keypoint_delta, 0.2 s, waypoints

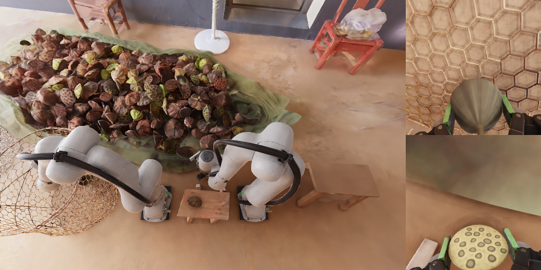R 38 1232 333, 1 100 -1, 72 0 69, 78. L -740 1222 291, 27 96 -7, -69 25 68, 71. Camera 1257, 1 89 46, 100 -2 0

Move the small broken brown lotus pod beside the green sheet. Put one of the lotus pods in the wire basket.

R499503501491499494506500507 L499504500489504513511497491
